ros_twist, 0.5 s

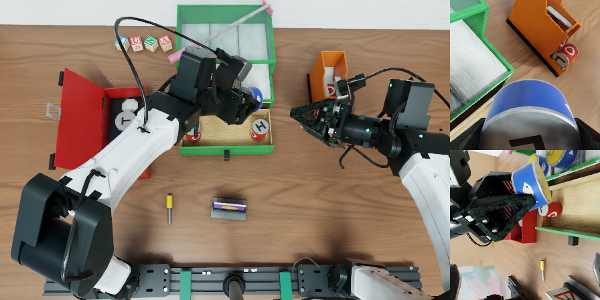R 323 -131 242, 36 85 -39, 13 -46 -88, 94. L 397 -23 187, 37 -72 -59, -65 -65 39, 60. Camera 72 39 785, 32 -2 -95, 0 -100 3

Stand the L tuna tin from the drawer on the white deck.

right_twist: {linear: {x: 0.044, y: 0.051, z: -0.020}, angular: {x: 0.31, y: 1.46, z: -0.22}}
right_gripper: {position: 0.094}
left_twist: {linear: {x: -0.078, y: 0.024, z: 0.086}, angular: {x: -0.88, y: 0.47, z: 0.08}}
left_gripper: {position: 0.018}
